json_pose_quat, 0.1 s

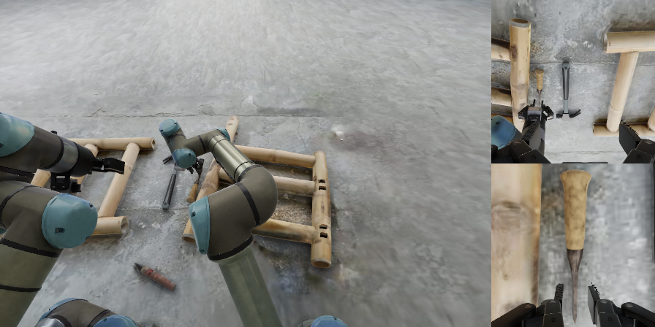R 673 186 71, 13 -12 -98, 12 99 -10, 28. L 381 338 421, 49 1 -87, -2 100 1, 88. Camera -55 -69 935, 67 1 -75, 0 -100 -1
{"right": {"position": [0.673, 0.186, 0.071], "rotation": [0.070, 0.059, 0.994, -0.055], "gripper": 0.028}, "left": {"position": [0.381, 0.338, 0.421], "rotation": [0.253, -0.007, 0.968, 0.005], "gripper": 0.088}}

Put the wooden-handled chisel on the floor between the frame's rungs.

{"right": {"position": [0.673, 0.185, 0.051], "rotation": [0.066, 0.059, 0.994, -0.056]}}
